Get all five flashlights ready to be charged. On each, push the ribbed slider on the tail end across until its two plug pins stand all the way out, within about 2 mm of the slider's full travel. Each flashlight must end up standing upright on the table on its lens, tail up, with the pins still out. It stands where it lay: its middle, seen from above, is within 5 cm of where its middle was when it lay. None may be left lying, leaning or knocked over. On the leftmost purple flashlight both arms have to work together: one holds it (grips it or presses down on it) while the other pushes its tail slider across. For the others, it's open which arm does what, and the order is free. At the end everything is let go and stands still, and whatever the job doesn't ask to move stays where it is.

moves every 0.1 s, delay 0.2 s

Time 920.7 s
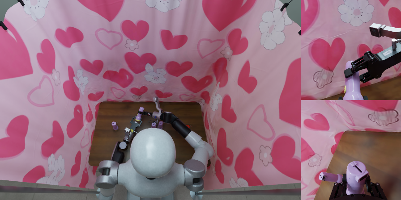C559 R478803402420545541559571539037e588777320 L476813393542491590591501458045e431798259

R501500501500500499493
R500500501500500500493
R500500501501500500493 L500500500500500500518
L500500500500500500518
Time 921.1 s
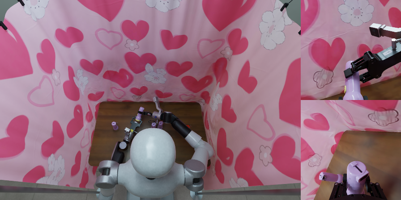C559 R479803402420545541559571538036e588777320 L476813393542491590591501458045e431798259

R500501500503500498490 L498501495499500500514
R500501500506500497490 L496501490497500501500
R497502498512499495490 L491503483494499502500
R496504497517499493490 L486503479492498502500
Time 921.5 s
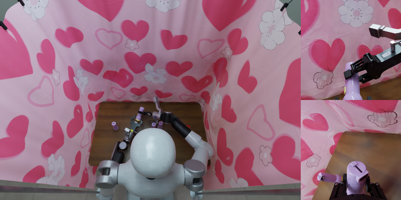C559 R479804403422545543561567541036e589777320 L476812392543492590590501457061e430797257

R491506494518498492490 L483499481490498503493
R488507494517498492490 L482494486488497505493
R486507493517499493490 L481489491488497505486
R485507492518499493490e492509496 L481489492487497505486
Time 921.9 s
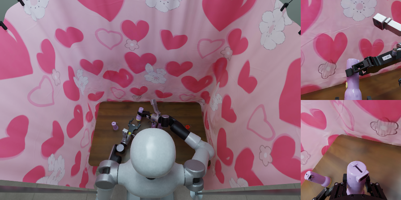C559 R477806403426543552567550555036e589777319 L471812386540504591591500460058e427795250

R483511491517498492490 L482489496487497505486
R482513491517498492490 L485488500488498505486
R482517492517499492490 L488488504488498505486
R483519492515499493490 L489488507490497504486
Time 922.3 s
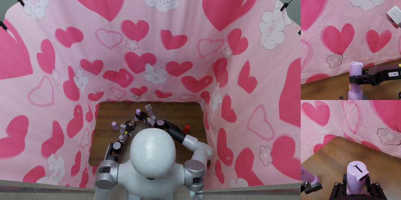C559 R471810401431535563571522567036e585780318 L463808383535527590593499464037e422793248

R487514493509499496490 L493490506494498502486
R492512496506500497490 L497495506496499502486
R494511498506500497490 L498499506496499502486
R494512497505499498490 L500499506497499501489
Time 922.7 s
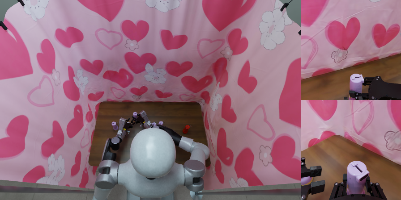C559 R466816399433530568572505569036e581782318 L460805386531538587594500466018e421794253

R496508498503500499490 L500499504498500501491
R498507499 L502502504498500500494
R499506499 L503504505
R500507500 L503506505
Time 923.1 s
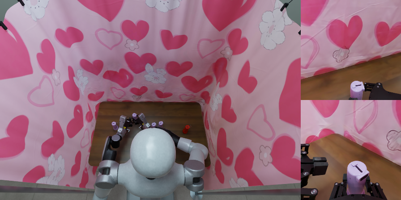C559 R465819398433528569572501569036e579784318 L460804388530541586594501467000e422795257

R499507499 L503506505
R498507499 L503506505
R499505499 L502505504
R499502499 L501504501
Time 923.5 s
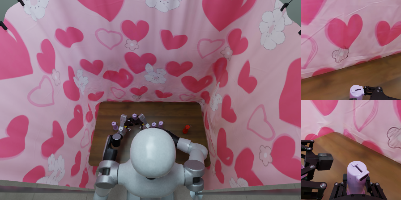C559 R465822398434528569572501569036e578784318 L461806390530542586594500467000e422796259

R500502499 L500502500
R500502499
R500502499 L500502500
R500502499 L500502499
R500502499 L500502499
L500503499
L500503499
L500502499
L500502499
L500503499
L500503499
L500502499
L503504508
L505506516
L506507521
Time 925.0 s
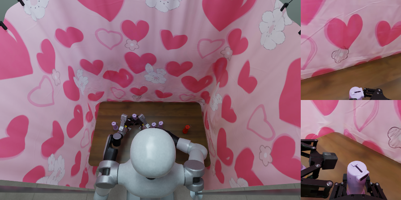C559 R464822398433528569572501569036e578784318 L462806391530541586594500467000e423797262

L506506521
L505509514
L502513506
L501512500
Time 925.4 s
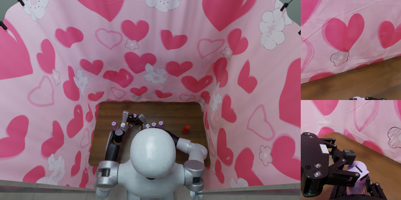C559 R464822398433528569572501569036e578784318 L464808399530541586594500467000e425798268

L500509499
L503509498
L506509497
L510509496
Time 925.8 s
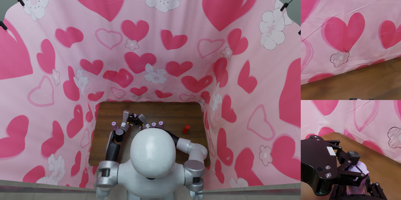C559 R464822399433528569572501569036e578784318 L464809400530540587594501467000e425798269

L513509495
L513508495
L512508495
L509508495
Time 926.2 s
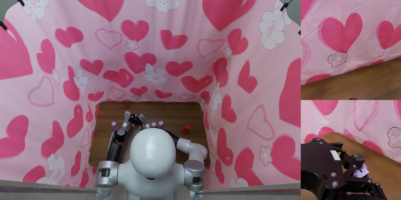C559 R464822399433528569572501569036e578784318 L468810399530540587595501467000e427799269

L507508496
L506501496
L505493496
L499492491
